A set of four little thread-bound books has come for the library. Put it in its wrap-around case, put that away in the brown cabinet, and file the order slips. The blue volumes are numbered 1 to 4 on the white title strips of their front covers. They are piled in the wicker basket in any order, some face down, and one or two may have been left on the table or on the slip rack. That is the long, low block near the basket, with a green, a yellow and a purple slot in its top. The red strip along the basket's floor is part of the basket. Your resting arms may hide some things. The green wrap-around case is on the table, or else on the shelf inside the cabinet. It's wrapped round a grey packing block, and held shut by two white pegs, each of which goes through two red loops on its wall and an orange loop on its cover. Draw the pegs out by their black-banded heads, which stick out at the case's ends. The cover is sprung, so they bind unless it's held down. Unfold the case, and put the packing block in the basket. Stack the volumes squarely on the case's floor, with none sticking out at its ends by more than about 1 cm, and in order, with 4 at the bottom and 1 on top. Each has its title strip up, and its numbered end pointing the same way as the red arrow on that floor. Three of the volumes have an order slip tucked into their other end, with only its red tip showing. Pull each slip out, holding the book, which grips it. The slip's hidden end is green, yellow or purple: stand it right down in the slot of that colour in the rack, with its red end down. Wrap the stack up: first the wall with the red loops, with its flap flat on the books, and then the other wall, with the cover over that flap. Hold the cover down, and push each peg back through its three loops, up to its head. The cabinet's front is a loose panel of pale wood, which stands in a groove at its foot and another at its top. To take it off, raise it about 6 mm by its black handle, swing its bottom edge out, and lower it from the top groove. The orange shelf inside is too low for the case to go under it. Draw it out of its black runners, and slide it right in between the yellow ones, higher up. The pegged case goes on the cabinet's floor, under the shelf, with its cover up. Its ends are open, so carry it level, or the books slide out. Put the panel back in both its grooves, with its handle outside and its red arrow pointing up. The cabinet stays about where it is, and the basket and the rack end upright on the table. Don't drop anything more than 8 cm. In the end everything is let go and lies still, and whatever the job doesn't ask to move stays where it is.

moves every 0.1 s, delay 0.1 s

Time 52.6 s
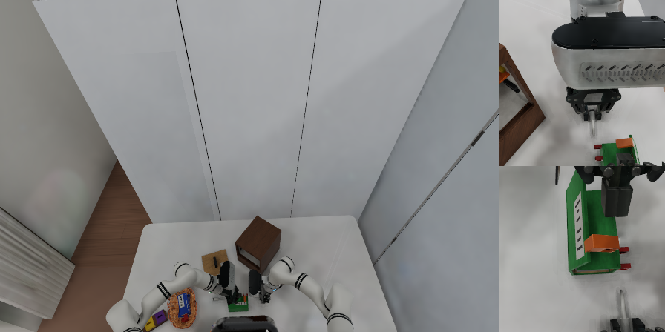C547 R506819343476597499496500600018e564727308 L482796336550587501504499400000e402723298

R503493500 L504511482501502507500
R505493500 L506502478
R508486500 L502503474
R511480500 L500505475
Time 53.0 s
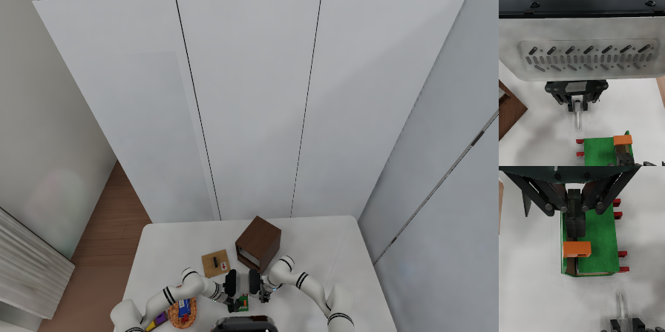C547 R506815343476597499496500600018e567726308 L483799327544590501502500400000e403725297

R527469498 L500509476
R541461494 L501511477
R552459494 L502514479e501514480
R552460493 L502515481e503515479
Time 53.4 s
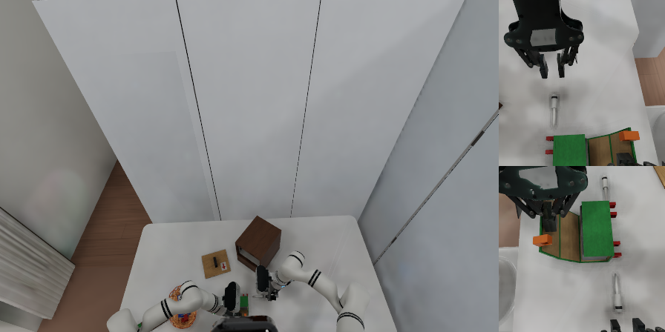C547 R517800341475597499496499600018e578721307 L483804319544590501502500400000e401728290

R542468494 L502516483
R533477495 L503516485
R518489497e510497494 L503509500
R509497499e502501497 L501502512
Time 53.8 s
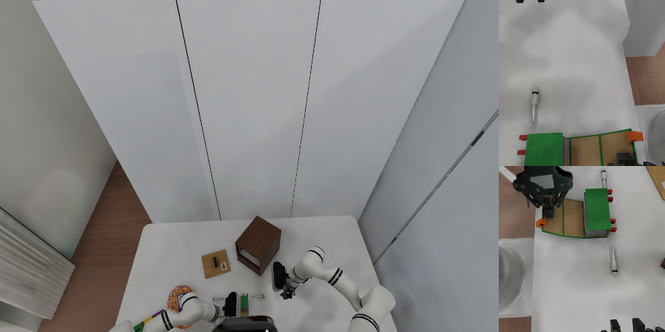C547 R530789339476597500497499600018e588716304 L483810313544590500502499400000e402732285

R502501498 L502496519
L502496518
L501497520
L501498522
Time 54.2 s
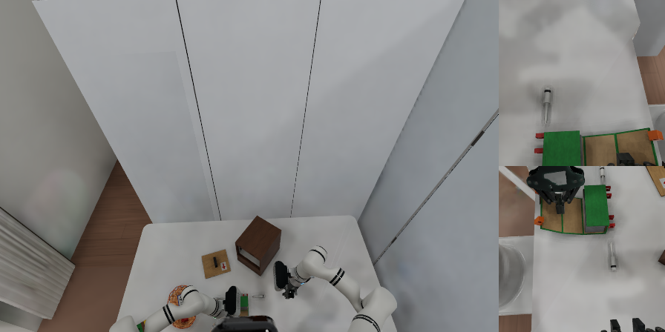C547 R530789339476597500497499600018e588716304 L483809321544590501503500400000e403731289

L502498523
L502498522
L503496521
L503495521e511499510
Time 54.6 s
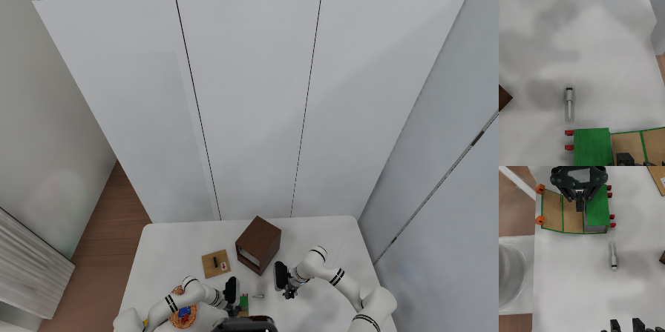C547 R530790339476597500497500600018e588716304 L482809329544590501503500400000e406729294

L503494521e511498511
L503495519
L503496520
L502497521
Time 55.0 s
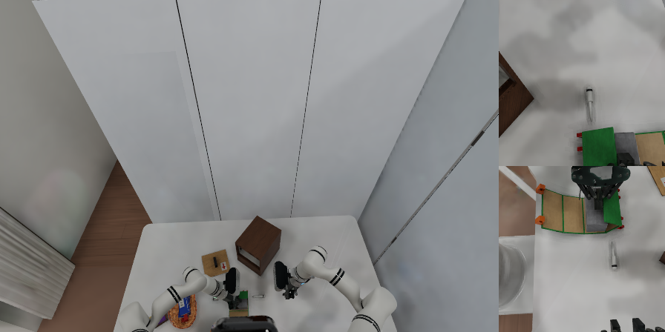C547 R530790339476597499497500600018e588716304 L482808338544590501503500400000e409727298

L503499521
L503500521
L504501521
L504501521
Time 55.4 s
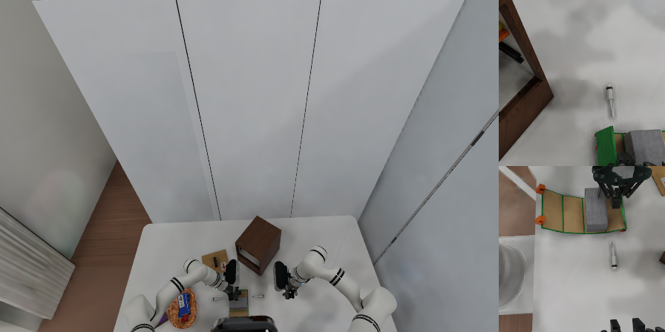C547 R530790339476597499497500600018e588716304 L481809346543590501503500400000e414725303

L504502520
L504502520
L504501512
L505498504
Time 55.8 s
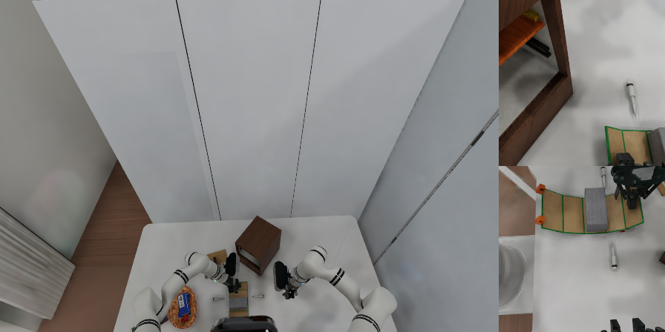C547 R530790339476597499497500600018e588716304 L481810353544590501503500400000e418723307

L504498500
L502499501
L502499501
L502499501
L502499500
hold
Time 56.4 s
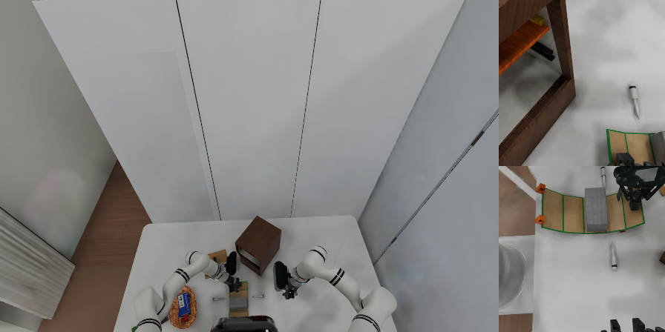C547 R530790339476597499497500600018e589716303 L482810353544590501503500400000e419723308

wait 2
R512494498 L501497500
R523489496 L501494500
R531487496 L499493501
R531487495 L498492501
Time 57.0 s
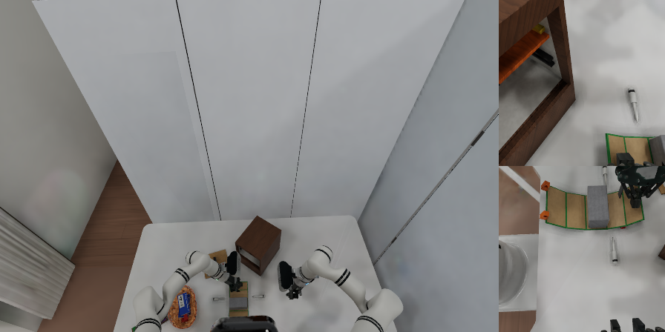C547 R536786337476597499496500600018e592714301 L483808353544590501503500400000e418722308

R520492497 L497485499500500502540
R509498499 L496479496500500504540
L486471480500500515540
L477466465500501526526
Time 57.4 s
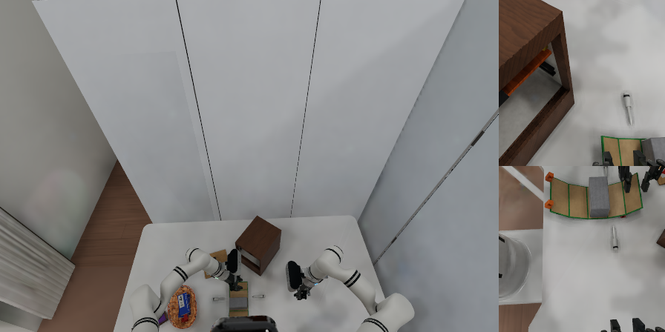C547 R541784336476597499496500600018e596712299 L481800349536593500506498400041e417718310

L474466461500503530513
L473470464501503530505
L485491479501503518500e522497507
L496511493501503506500e511511497
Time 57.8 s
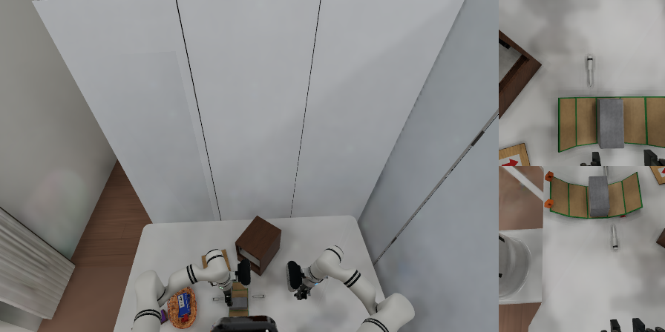C547 R541784336476597499496500600018e596712299 L473789334501600500502500400053e421711316

L497513499
L498506498
hold
hold
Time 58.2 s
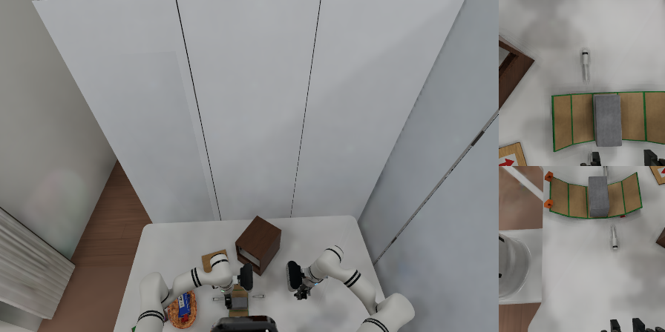C547 R541784337476597499497500600018e596712299 L472793334500600500503500400053e424714315

hold
L504510500
L510519501
L517531500
L521538501
L516530500
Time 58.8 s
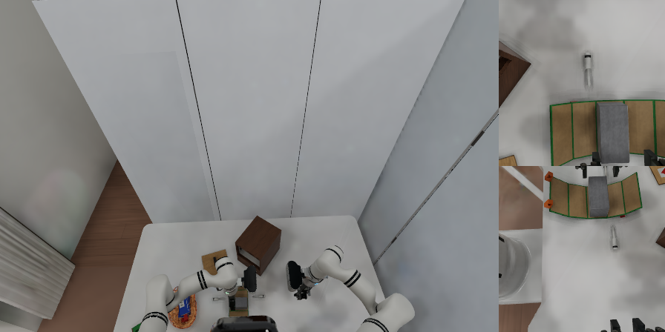C547 R541784337476597499497500600018e596712299 L477804335500600500503500400053e428717313

L509520499
L503516500
L501517499
L500510499499500500474
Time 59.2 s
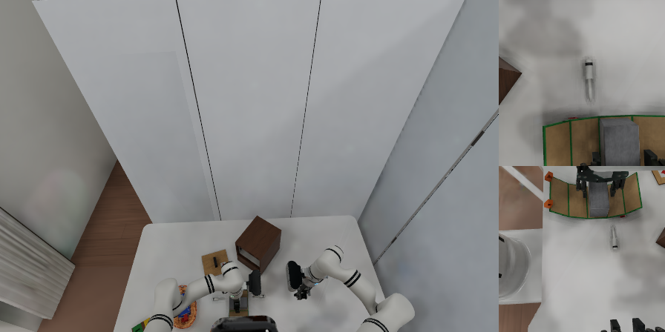C547 R541784337476597499497500600018e596712299 L480812335500600500502500400053e433720312

L500503499499500500474
L500500500500500500483
L500500500500500500488
L500500500500500500488
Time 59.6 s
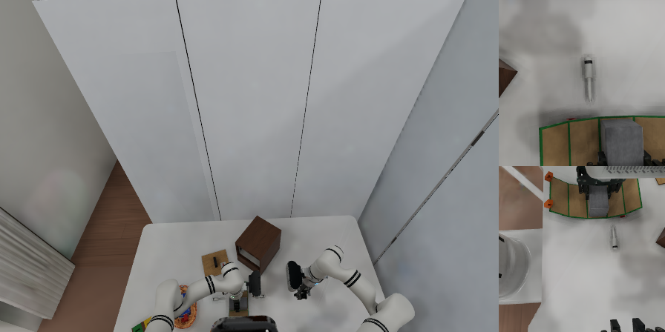C547 R541784337476597499497500600018e596712299 L480813335500600500502500400040e433721311

L500500500500500500488
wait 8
L500496500
L500493501
L500491501
L500490501
L499484500
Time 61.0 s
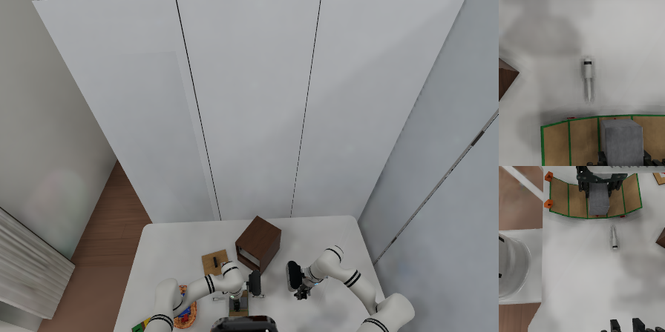C547 R541784337476597499497500600018e596712299 L480810334500600499502499400040e432719312

L498478500
L483471491e476488506
L467467481e460489501
L451483474
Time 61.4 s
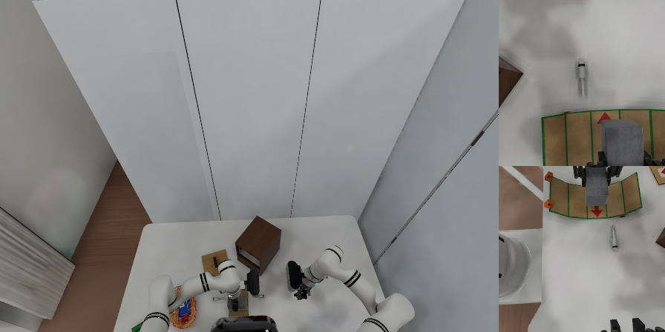C547 R541784337476597499497500600018e596712299 L475799330501600500501500400040e424717312

L447498473
L451519473
L456532477
L474533485
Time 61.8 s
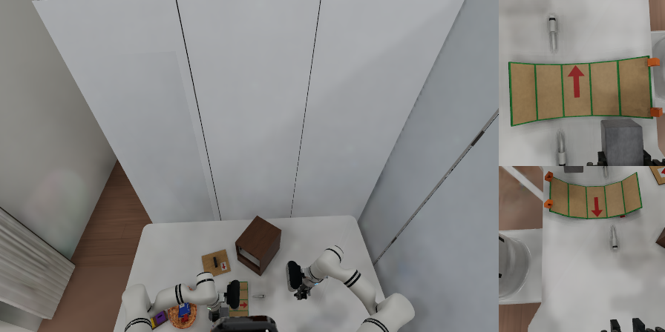C547 R541784337476597499497500600018e596712299 L456804319500600500501500400040e408719305

L488528493e494516480
L499519500e502514488
L500513498
L501506500500500500517
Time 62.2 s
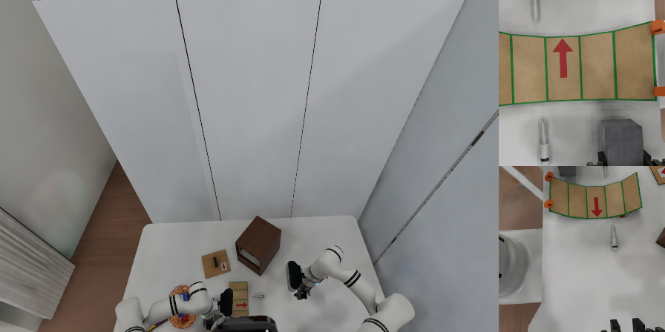C547 R541784337476597499497500600018e596712299 L453812318500600500502500400040e404724299

L500502500500500500517
L500500500500500500513
hold
hold
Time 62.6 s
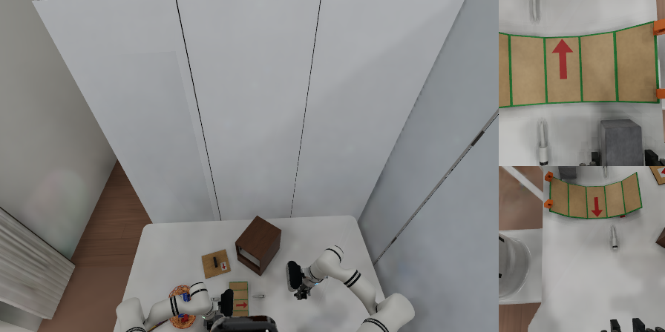C547 R541784337476597499497500600018e596712299 L453813318500600499502499400055e405724299

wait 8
L500496501
L500491501
L501488500
L501488500
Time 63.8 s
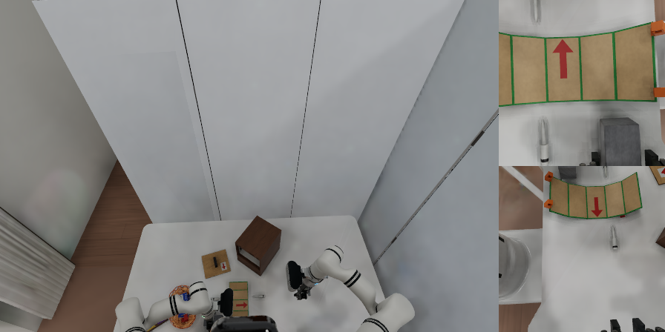C547 R541784337476597499497500600018e596712299 L453810318500600499502499400055e404723299

L498483501501497500500
L496477502501493500500
L485475504500475500500
L475474505500458500500
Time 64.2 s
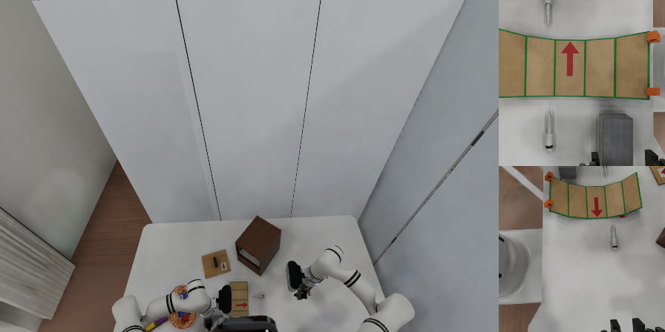C547 R541784337476597499497500600018e596712299 L452802319501600500520500402055e402722298

L467476505499452501500e489507482
L469476503499452501500e492509482
L471477502499451501500
L472477503499452500500
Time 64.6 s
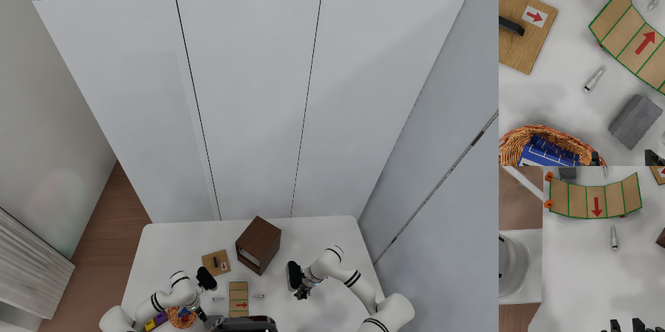C547 R541784337476597499497500600018e596712299 L439791321500600500580500441055e398723293

L470477504500452500500
L470476503500452500500
L471478503499453500500
L472480504499454501500e487488499
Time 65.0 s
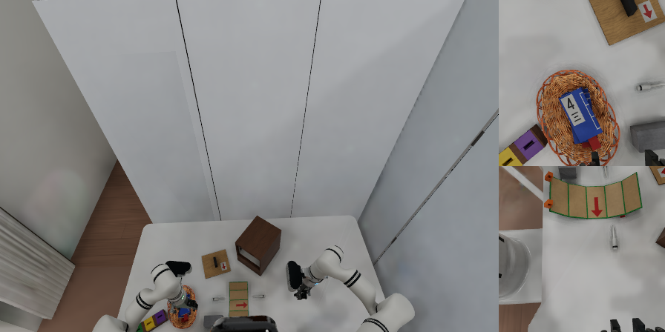C547 R541784337476597499497500600018e596712299 L427782324500600500600500509055e395723290

L483499502499472501500e487490496
L492514502500492500500
L499513499
L499505499
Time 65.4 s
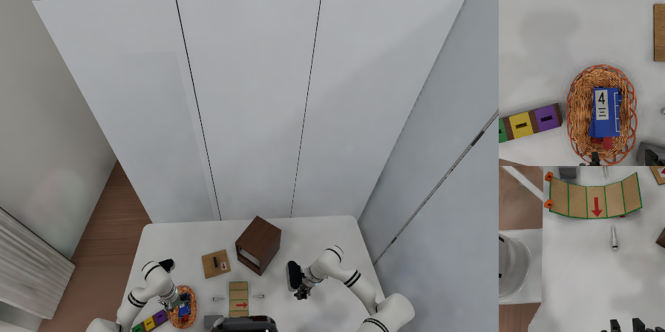C547 R541784337476597499497500600018e596712299 L423783324500600500594500533055e392721289

hold
hold
hold
L499509506
L497518512
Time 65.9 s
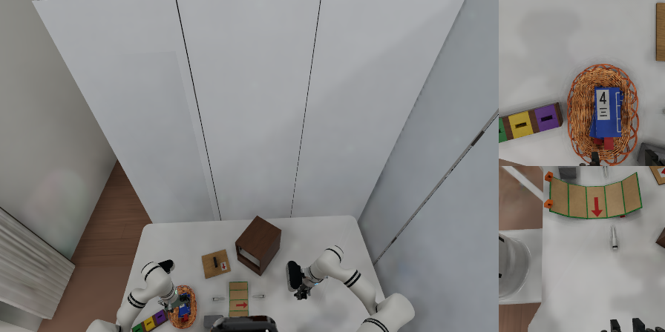C547 R541784337476597499497500600018e596712299 L422785325500600499594500533055e392722288

L495531519
L493541523
L495533516
L499520508
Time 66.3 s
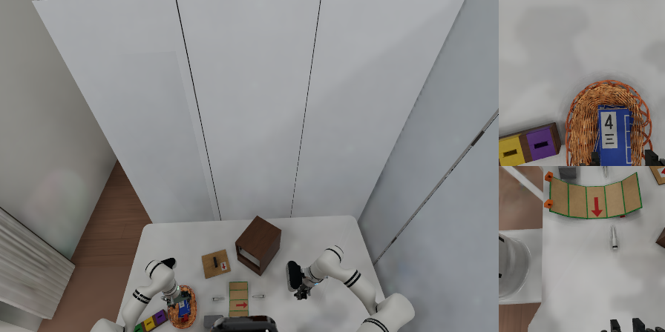C547 R541784337476597499497500600018e596712299 L420798333500600499594500533055e394724288

L501516503
L500517501
L501517500
L501517500
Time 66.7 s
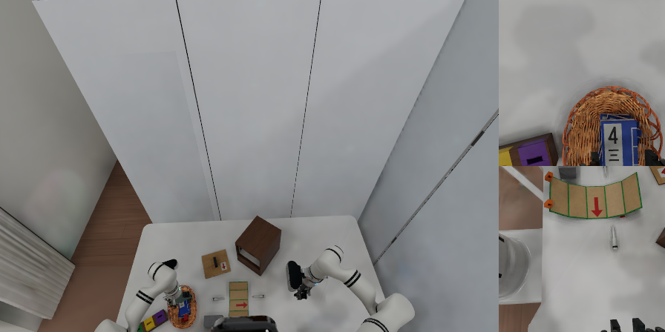C547 R541784337476597499497500600018e596712299 L420805334500600500594500533055e396726287

L501510500500500500474
L501503500500500500474
L501500501501500500482
L500500501500500500488
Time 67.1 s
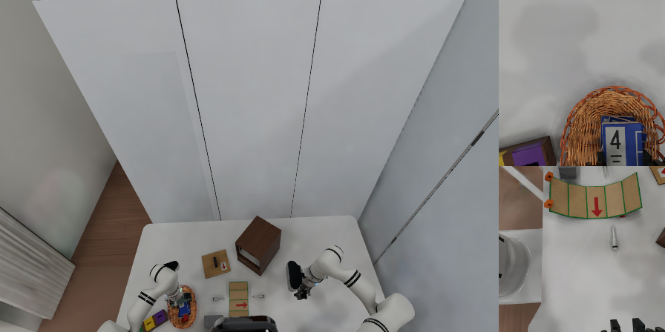C547 R541784337476597499497500600018e596712299 L420807333500600500594500533042e397727287

L500500500500500500488
L500500500500500500488
hold
hold
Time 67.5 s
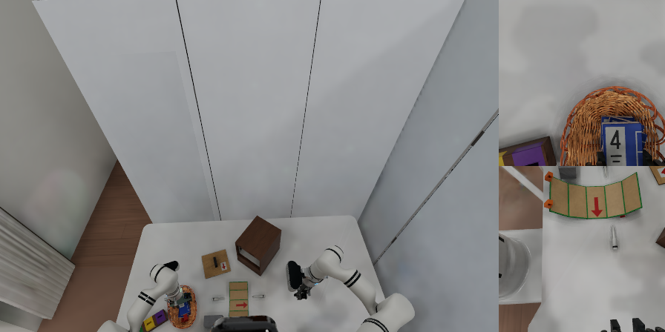C547 R541784337476597499497500600018e596712298 L420807333500600500594500533042e397727287

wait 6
R493497497498503507514 L501494500
R486494493497505514514 L501489500
R477490488494509524509 L499486501
R470487484492512531500 L499485502
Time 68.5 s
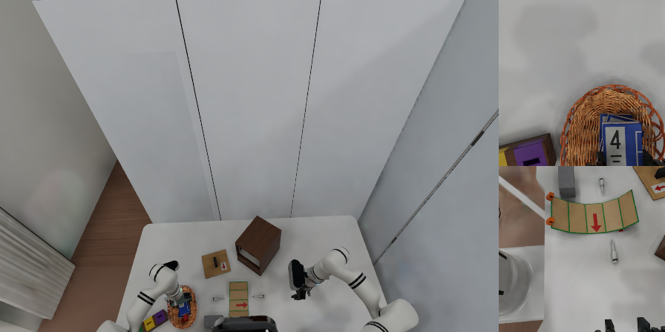C547 R536781335458591498502503600031e597715292 L420804333500600500594500533042e396726287

R466487482489513534500 L500479501
R465487481488511535500 L501474501
R464485483487510535500 L514468500502509490490
R463483482486509535500 L528465499504518480490
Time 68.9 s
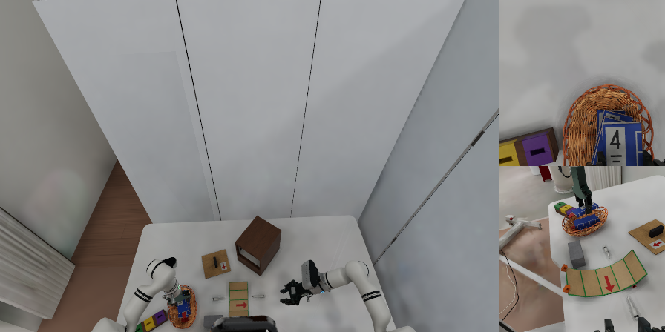C547 R523775329420560497512521597031e595724280 L423794333506600501596494528042e393724287

R463482482486507535500 L534468496506521474490
R463482483485506535500 L537472495507523472490e493504482
R462482484485504533500 L538474494509522472490e499509482
R461482485487502530500 L541474494511521471490
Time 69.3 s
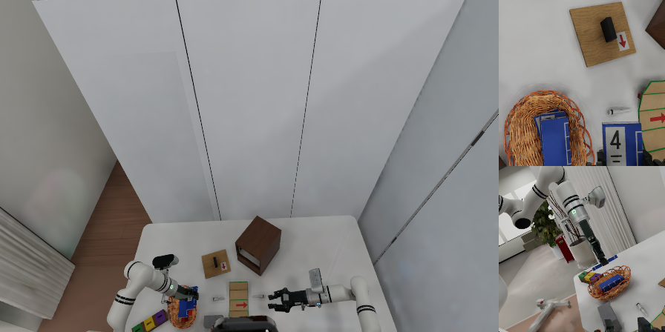C547 R509769323401517497505544590031e586734277 L438782332544590503590457491042e390724282

R465488491493501518500 L541474494513519471490
R470493495497500508500 L541473496515517471490
R484497499 L541472496517516471490
R494499499 L541471496519515471490
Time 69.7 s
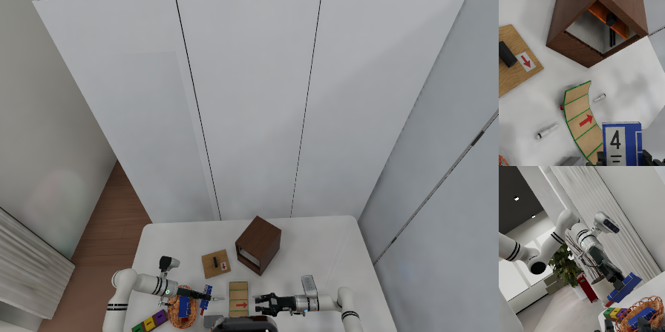C547 R499766320400500497498550587031e578739277 L454771330577564503559432456042e393729276

L541472495520512471490
L542471495521510470490
L542471495523508470490
L541470495524506471490
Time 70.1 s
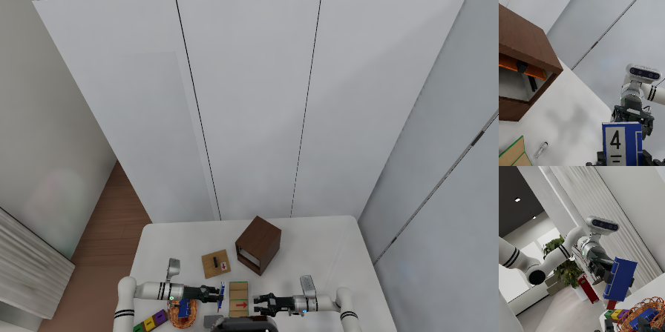C547 R498766320400500498498550587031e577739277 L471760329596527504521436426042e402736274

L533476496518504476490
L525481497513503482490
L513488499507502491490
L505494500501501497490
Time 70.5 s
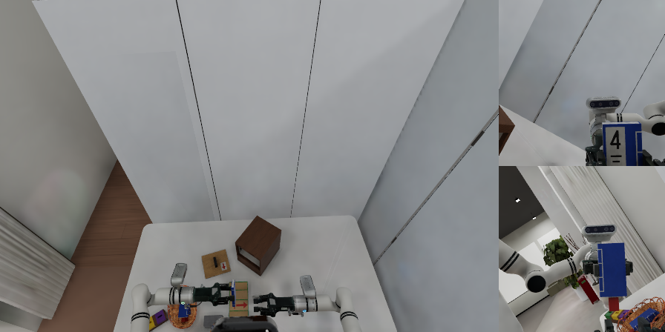C547 R498766320400500498498550587031e577739277 L481753327600501503503450414042e410740275

L501498501
hold
hold
R491500500
R483499500
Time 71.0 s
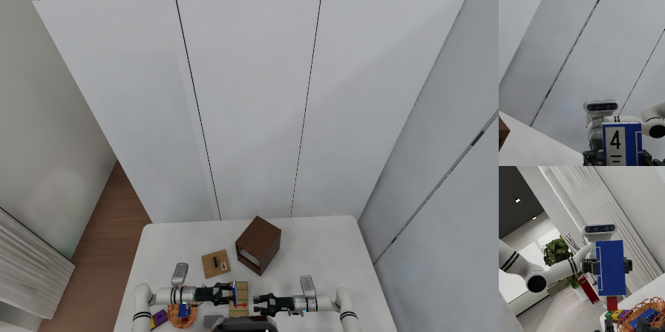C547 R497766320400500498498550587031e576740277 L481752327600501503503450414042e410740276

R469497500500500499500
R460496501
R468496500
R480498500500501499500
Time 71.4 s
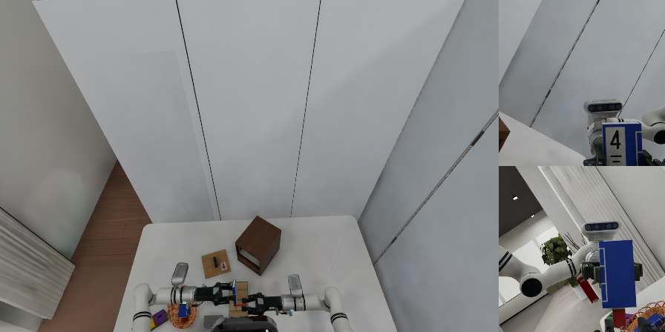C547 R484764320400501497498550587031e572742275 L481752328600501503503450414042e411740276

R486500500
R485501500
R491501500500500500475e502499503
R496499499500500501475e505498504
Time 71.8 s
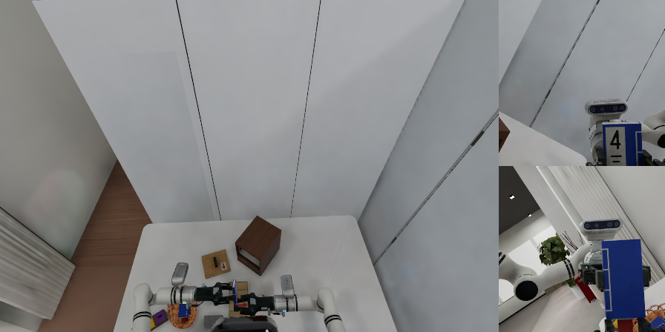C547 R478765320400502498499551586022e570743274 L481752327600501503503450414042e411740276

R502500502501500500485
R502501502500500500492
R502500501500500500492
R502500501500500500492
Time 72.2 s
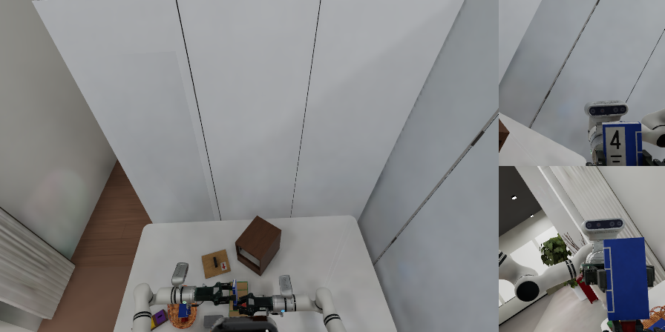C547 R478764320400501498499550586015e571742274 L481752328600500503502450414042e411740276

R502500501
R502500501
R502500501
hold
R502508496
R502516492
R501521489
R501522487 L498498502
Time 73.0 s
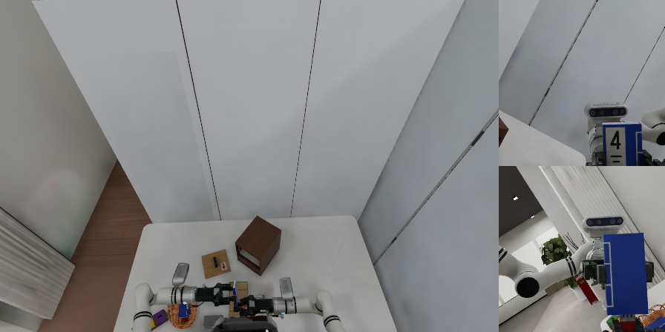C547 R479769318400501498499550587015e570743274 L481753327600501502502449414042e411740276

R500520487 L499498501
R500520488 L499498500
R500512492e502499502
R498503497e504499501
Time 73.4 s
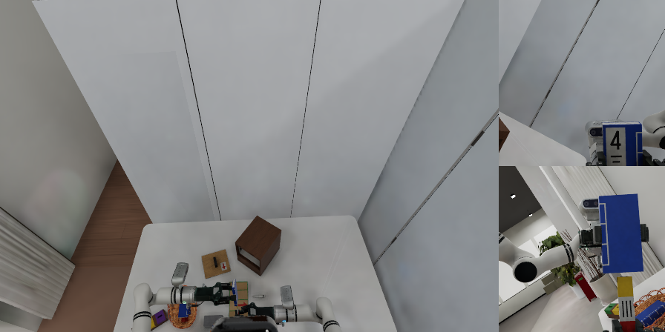C547 R479776313400501498499551586015e569743274 L481752328600500503503450414042e411740276

R500499502
hold
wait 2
R503500500
R506500500
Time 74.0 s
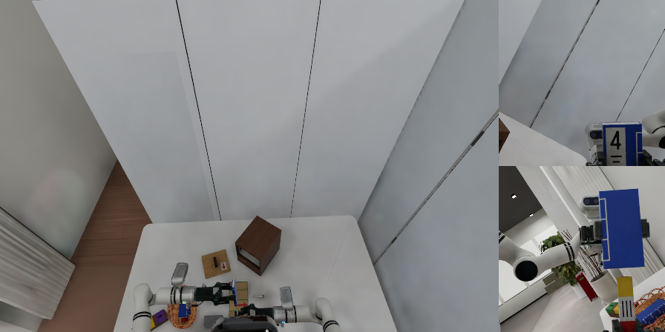C547 R480776314400501498499550586015e569743274 L481752328600500503503450414042e411740276

R508500500
R508500500
R516501503502501499490 L501508501503500507490
R523502506503502498490 L501516502505501514490
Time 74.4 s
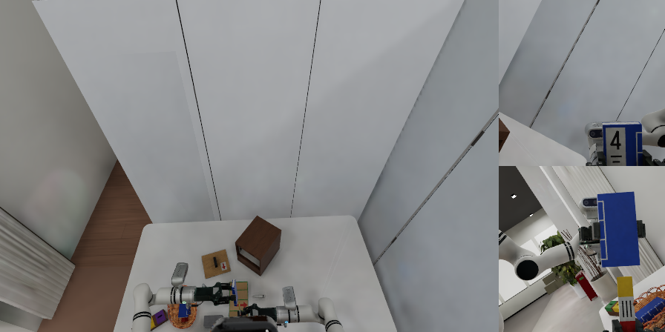C547 R484776314400502498499549587015e572742274 L481753327600504502504451413042e409739276

R538511519509508495490 L500528505507502524490e485494498
R549518530515513492490 L499537506509502532490e484492500
R555522534517514490490 L497540508511503535490
R554522534517514489490 L497540508511505534490
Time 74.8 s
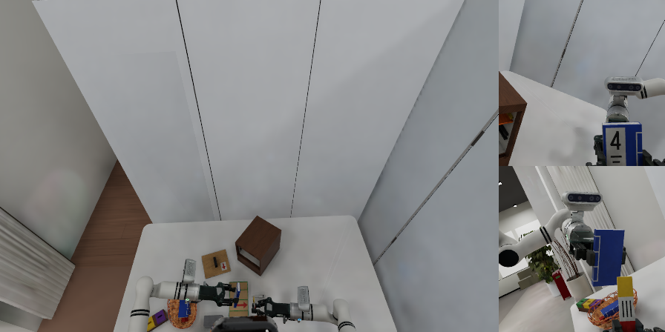C547 R502782325402510515517530594015e577740273 L481767329590543501518465408042e406737277

R553521535516513489490 L498538508510507534490
R553521535516513488490 L499537508509508534490
R541516528512510490490 L499536509509510534490
R531512521508507493490 L499535510508511534490
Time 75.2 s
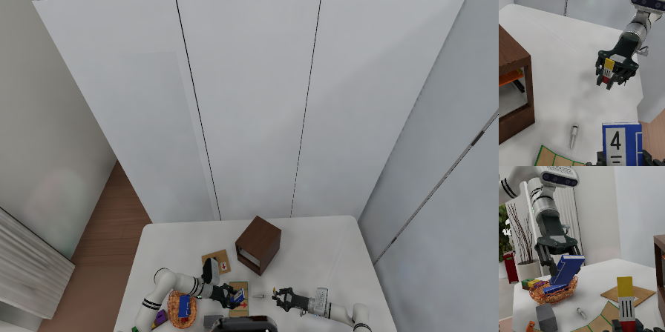C547 R522790338409520535537505593015e581738275 L480783331559581500520485403042e408733288

R515505510505503497490 L501534509506512534490
R504499503 L502534509505513534490
R498498500 L503533508504513531490
R499500500 L504533507503512528490
